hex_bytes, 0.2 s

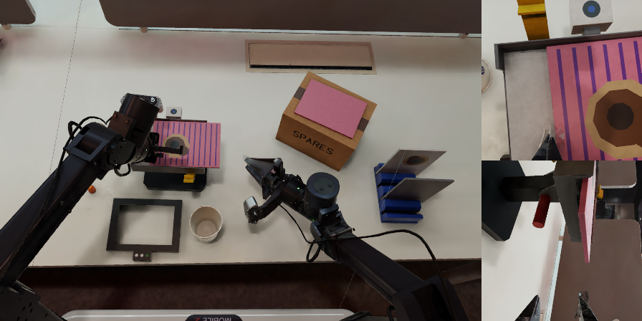R 67 802 350, -76 21 62, -13 -98 16, 27. L -154 782 383, 6 88 47, 99 -1 -12, 0. Camera 957, 5 91 41, 100 -6 0

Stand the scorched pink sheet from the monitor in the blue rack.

8418048617968507E4AE2800800800800800800FFF
